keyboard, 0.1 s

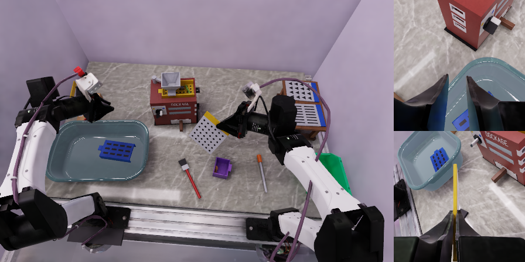R 81 615 377, -89 20 42, 46 46 76, 4. L -294 616 449, 65 42 63, 67 8 -74, 20. Camera 849, 1 87 50, 100 -1 0

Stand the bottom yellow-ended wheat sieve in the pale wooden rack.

R> a1 r6 s8 i2 q2 l1 x4 L> d9 r3 s5 e3
